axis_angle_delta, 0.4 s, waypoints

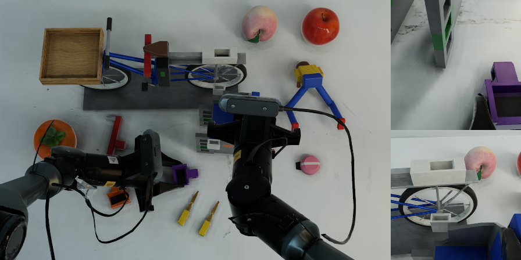R 415 -101 183, 86 -10 -51, -9 -100 5, 14. L 333 36 20, 11 -80 -59, -99 -13 0, 38. Camera 96 -8 934, 34 1 -94, 2 -100 0

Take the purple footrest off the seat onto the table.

right position: 0.1 0.0 -0.9; rotation: -0.23 0.94 0.24 2.0; gripper: 0.0
left position: 0.4 0.3 -0.4; rotation: 0.55 -0.81 -0.23 0.6; gripper: 3.1
